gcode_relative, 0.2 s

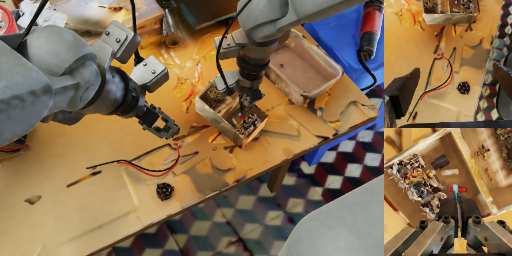R 483 -139 32, -1 0 -100, 99 -17 -1, 6. L 430 91 225, 16 -44 -88, -94 -34 0, 79. Camera 29 231 845, 48 -25 -84, -45 -89 0

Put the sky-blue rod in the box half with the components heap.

T1 G91 G1 X0.8 Y-0.9 Z6.7 A-0.2 B-0.6 C-0.2 S19.2
T2 G91 G1 X0.0 Y0.0 Z0.0 A0.0 B0.0 C0.0 S80.3
